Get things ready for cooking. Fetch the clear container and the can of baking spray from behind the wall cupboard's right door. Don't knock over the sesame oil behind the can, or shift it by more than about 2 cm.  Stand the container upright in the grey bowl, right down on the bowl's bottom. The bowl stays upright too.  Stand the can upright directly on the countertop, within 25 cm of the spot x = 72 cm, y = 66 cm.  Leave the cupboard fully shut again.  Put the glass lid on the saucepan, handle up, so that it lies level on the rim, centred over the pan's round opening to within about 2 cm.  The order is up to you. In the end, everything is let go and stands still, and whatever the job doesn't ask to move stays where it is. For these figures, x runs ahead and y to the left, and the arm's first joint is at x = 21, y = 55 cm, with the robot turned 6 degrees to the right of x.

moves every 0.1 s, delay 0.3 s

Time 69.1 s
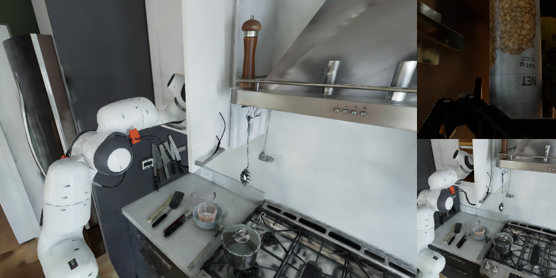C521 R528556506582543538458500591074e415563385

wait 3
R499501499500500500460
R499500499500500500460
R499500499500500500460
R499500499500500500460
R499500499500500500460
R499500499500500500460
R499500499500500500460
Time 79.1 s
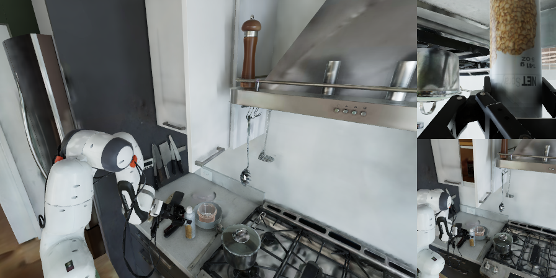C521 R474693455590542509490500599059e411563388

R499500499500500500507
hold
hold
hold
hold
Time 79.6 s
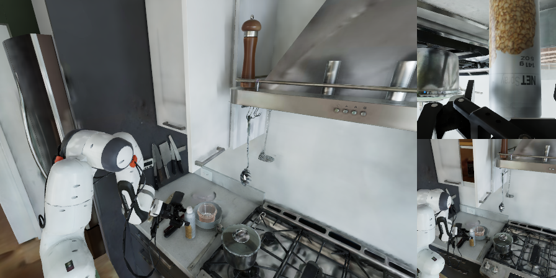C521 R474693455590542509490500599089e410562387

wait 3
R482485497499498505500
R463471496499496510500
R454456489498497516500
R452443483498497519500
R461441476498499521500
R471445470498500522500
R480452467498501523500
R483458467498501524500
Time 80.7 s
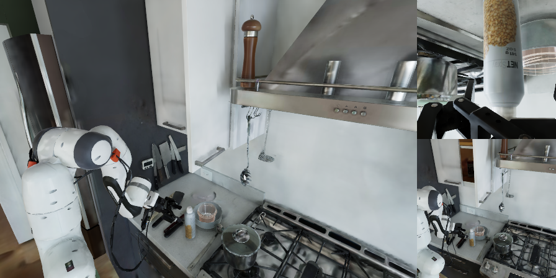C521 R461686455580559511487499599089e398556375

R483458467497500524500
R482457467497498525500
R485451462497493523491
R488446456497489521491
R494443452498483515482
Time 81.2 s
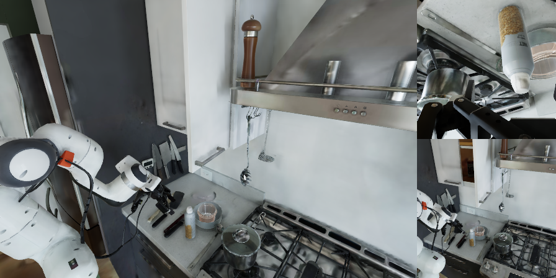C521 R455668445558581506491498600089e379554348

R498441451499478510490
R502442453500475505480
R503444454500473502489
R504445455501472500479
R506445457501472499489
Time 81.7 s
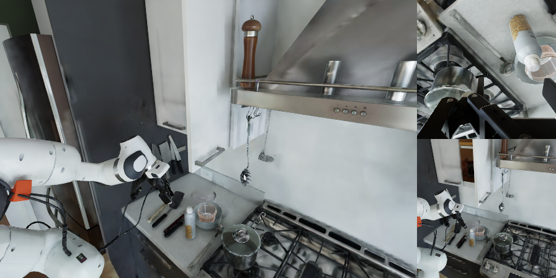C521 R457646431540591512476498597069e375561321

R508444458501472498478
R510442459501472498488
R512440460501472497478
R513439461501471497487
R514439461501471497478
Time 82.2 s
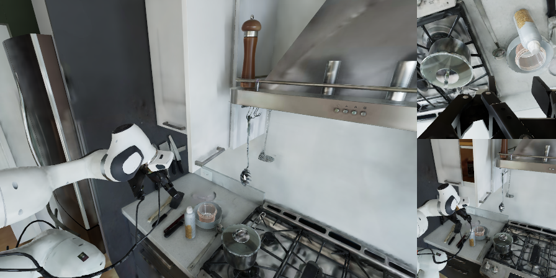C521 R463625416536589528445496584042e372577299

R514439462500471497487
R517442468501471497481
R519444475502472497488
R525449489505472498487
R529454500506472498495
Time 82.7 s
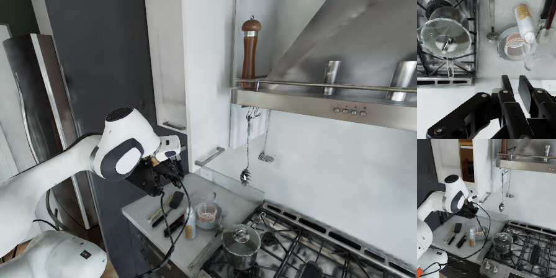C521 R470603401530585542420498560015e377589287

R533462512507474498495
R535468520508476498500
R530475521506481498500
R530475525507482498500
R532474527508483497500
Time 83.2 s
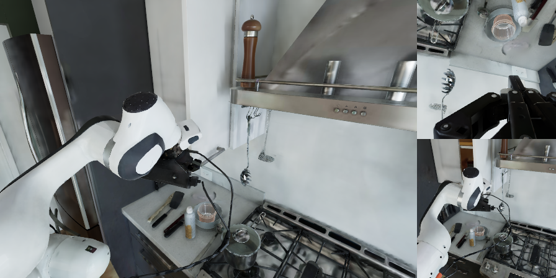C521 R481588398519579559405498532000e392592284

R530475525507485496500
R516476531506487496500
R500477537505488497500
R494480529503492497500
R485484525501496497500
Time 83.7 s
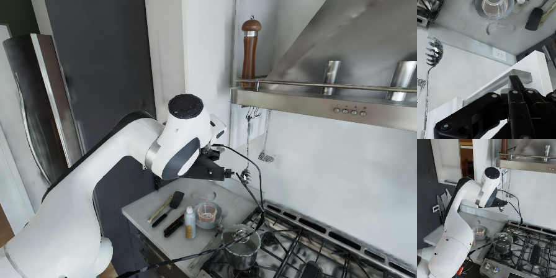C521 R492583407506571570401497511000e410592286

R479487521
R469489524499502498500
R462492529499505498500
R468494524499506499500
R469497526498507499500
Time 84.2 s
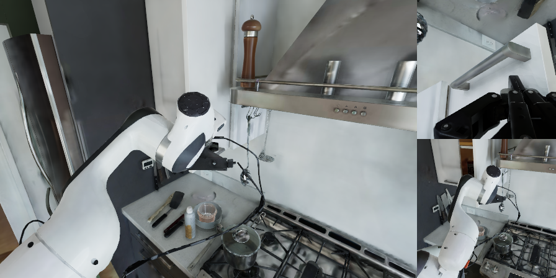C521 R488580417501567574400498503000e415591289

R470498528498507499500
R473498526498507499500
R473499530498507500500
R474499534498508500500
R476499534498508500500
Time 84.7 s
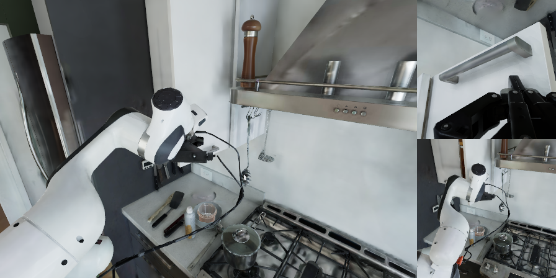C521 R476578426506567574400499508000e411588289

R477500539497508500500
R479500541497508499500
R482500541497508499500
R484501544497508500500
R486501546498508500500
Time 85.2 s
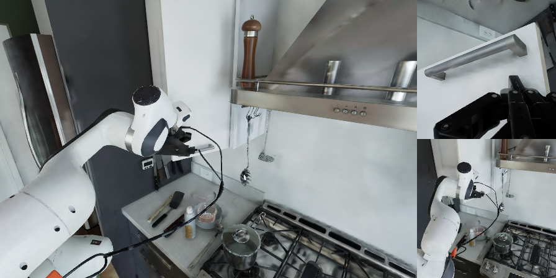C521 R466578438511567574401499515000e407582293

R489502545498508500500
R492502547497508500500
R495502549497509500500
R498500548497508500500
R502498550497509499500
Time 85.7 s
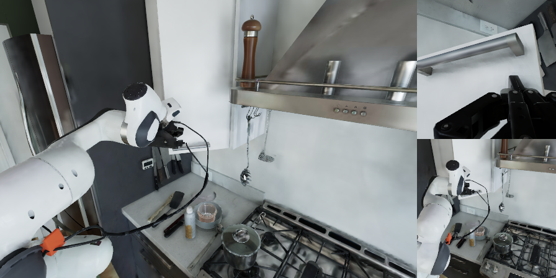C521 R459578453516567573403499523000e404573302

R505497553497509499500
R506497551498508499500
R509497553498508500500
R512498555498508500500
R512497549497507500500
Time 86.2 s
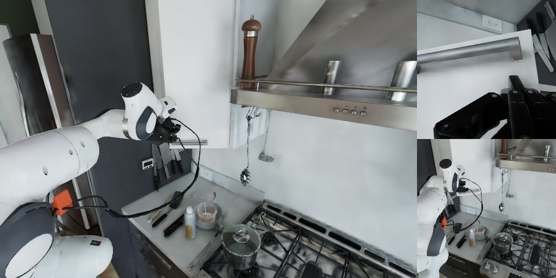C521 R456579469522567571405499531000e402564314

R515498550497508500500
R517498552498508500500
R516498548498507500500
R519499550498507500500
R520499550498507500500
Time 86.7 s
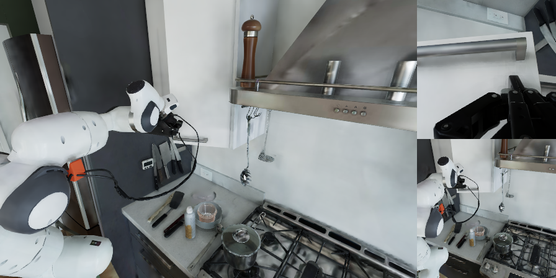C521 R458578484528567569408499539000e401557330

R518499542498506500500
R518500540498505500500
R517501536498505500500
R516501533498505500500
R513501528499504500500
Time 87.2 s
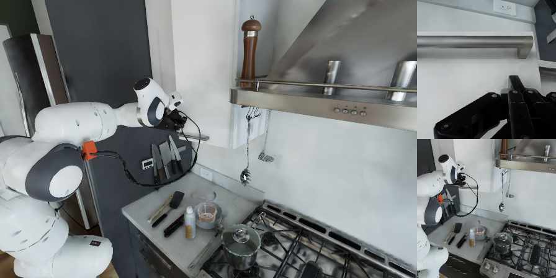C521 R464578498533567566411499545000e400553345

R511502525499503500500
R510502522
R509502520499502501500
R509502520
R509503519498502501500
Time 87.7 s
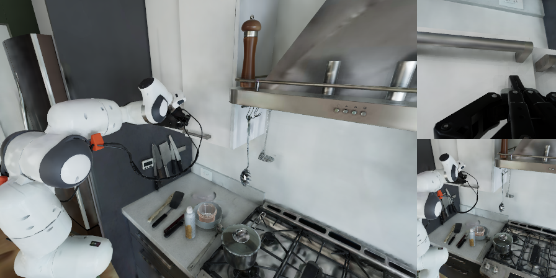C521 R468578505536567564413500549000e400553355

R508504519
R507504518
R505505515
R504505513
R502505511
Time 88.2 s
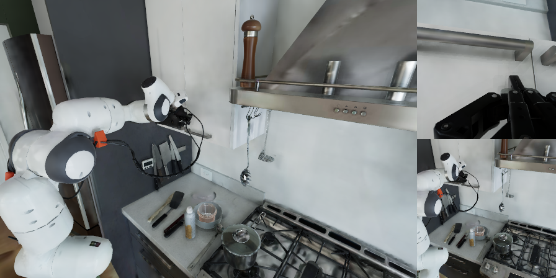C521 R470577508538567564414500551000e400553359

R501505509
R501505509
R501505508
R501505508
R500504506
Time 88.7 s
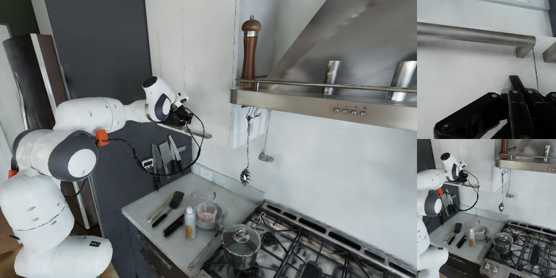C521 R471577510538567564414499552000e400553361

R500502504
R501502504
R501502503
R501501503
R501501503
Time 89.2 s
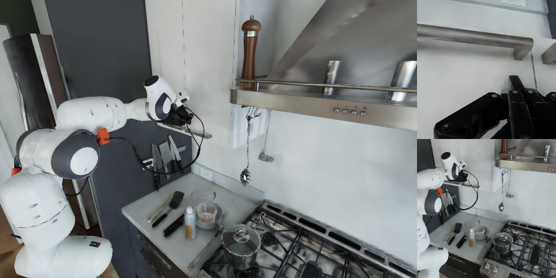C521 R471578511537569562414499551000e400554364

R502501503
R502501503
R502501503
R502501503
R502501503
R502501503
R491490491501501499529
R481480480501501499529
R472468469501501499540
R466460457501502500540
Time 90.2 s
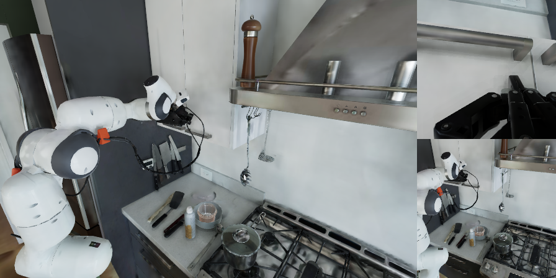C521 R471578511537569562414500551001e400554363

R473467459500502500540
R482480466500502500540
R491493475500502500540
R496503482500502500540
R496506485499502500531
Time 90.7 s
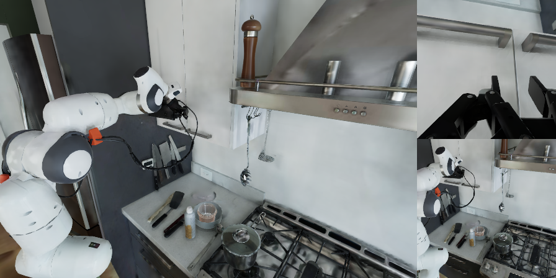C521 R463567506537568563414500550044e398553357

R496505486499502500521
R495503486500501500512
R495502488
R496501492
R497501496
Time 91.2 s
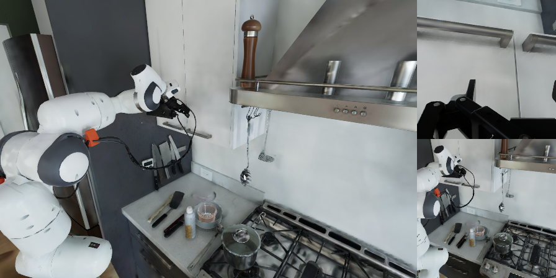C521 R463567503538568562414500552088e398553354

hold
R499500503
R500500504
R501499504
R502499503
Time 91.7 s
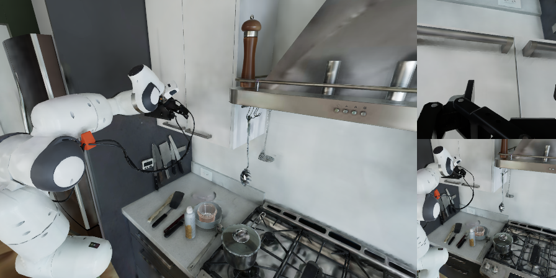C521 R461567500538568563414500552089e398553350

R503499503
R503499503
R503499503
R503499503
R503498503
R503497502
R502497502
R502497502
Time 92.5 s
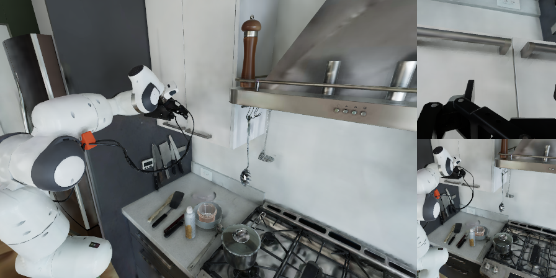C521 R461568500537569562414500551089e398553351

R501498502
hold
hold
hold
hold
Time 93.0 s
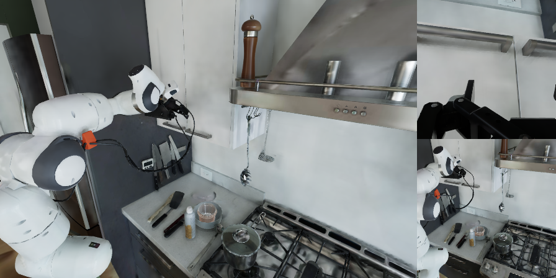C521 R462567501538568563414500552089e398553351

hold
hold
hold
hold
hold
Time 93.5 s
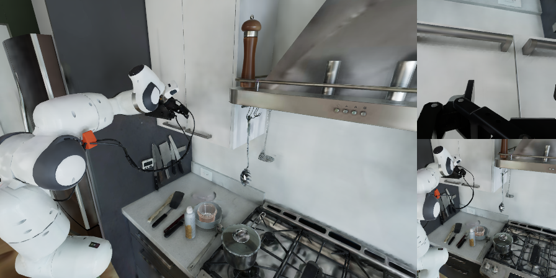C521 R462567501538568563414500552089e398553351

hold
hold
hold
hold
hold
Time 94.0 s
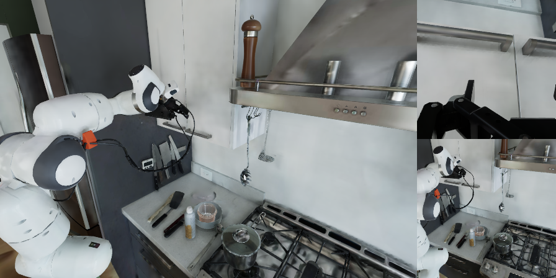C521 R462567501538568563414500552089e398553351

hold
hold
hold
hold
hold
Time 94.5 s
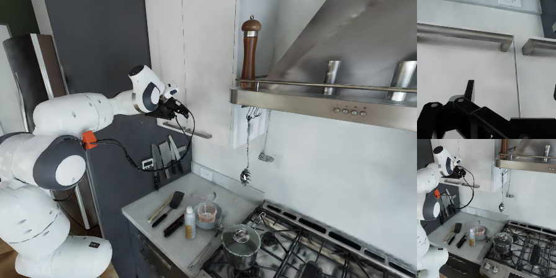C521 R462567501538568563414500552089e398553351

done
